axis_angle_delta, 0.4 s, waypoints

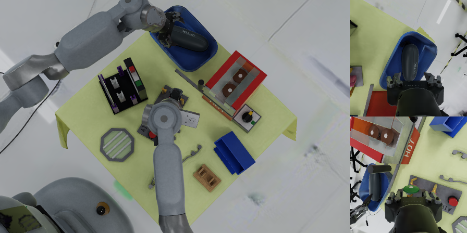R 614 27 101, 36 23 -90, -78 -45 -43, 49. L 787 189 108, 43 -17 -89, 84 44 32, 74. Camera 361 -228 1448, 15 16 -98, 72 -69 0

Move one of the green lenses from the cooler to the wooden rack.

right position: -2.7 -4.6 3.2; rotation: -0.34 -0.43 0.83 26.8; gripper: 3.9
left position: 0.0 0.0 0.0; rotation: 0.44 -0.78 -0.45 0.1; gripper: 7.5
